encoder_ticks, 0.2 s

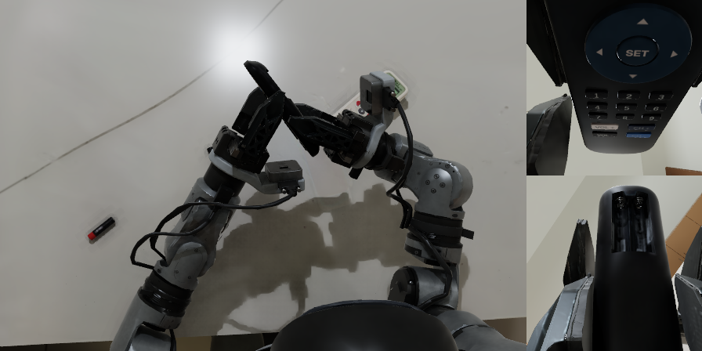R joints -37 5 -23 5 43 69 54, 309 23 167, 28 88 38, 60 15 -79, 42. L joints -17 30 -21 -17 86 4 16, 333 47 182, 75 -51 43, 56 13 -82, 67. Camera 107 67 733, 22 -1 -97, -4 -100 0
1624,2101,1791,2101,2536,2835,2668,42,1852,2390,1805,1857,3029,2095,2235,67

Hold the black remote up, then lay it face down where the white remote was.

1625,2103,1787,2096,2536,2833,2660,0,1852,2392,1805,1856,3028,2092,2239,68
